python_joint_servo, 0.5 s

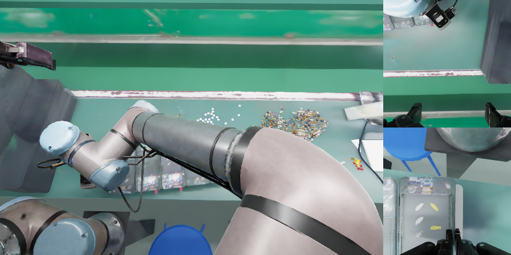R joints 148 -61 96 -125 -89 51, 221 295 66, 0 0 -100, -12 99 0, 5. L joints 71 -126 112 -102 -81 -14, 376 361 431, 47 0 -88, 3 100 2, 88. Camera 69 1 764, 42 1 -91, 1 -100 0
right.servo_j([2.579, -1.072, 1.680, -2.176, -1.561, 0.893])
right.gripper.move(0.005)
left.servo_j([1.245, -2.195, 1.949, -1.780, -1.414, -0.252])
left.gripper.move(0.088)

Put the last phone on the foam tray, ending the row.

right.servo_j([2.577, -1.070, 1.680, -2.172, -1.566, 0.891])
right.gripper.move(0.020)
